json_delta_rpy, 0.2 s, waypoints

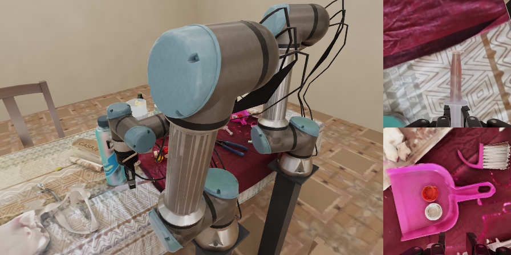R 470 -369 94, 0 0 -100, -74 68 0, 30. L 316 373 63, -1 0 -100, -92 39 0, 16. Camera -324 626 688, 66 -56 -50, -65 -76 0

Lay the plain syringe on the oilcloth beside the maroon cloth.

{"right": {"position": {"x": -0.1, "y": 0.1, "z": -0.2}}, "left": {"position": {"x": -26.1, "y": 41.2, "z": -27.6}, "rotation": {"roll": 0.0, "pitch": 0.0, "yaw": 3.1}, "grip": 0.00}}
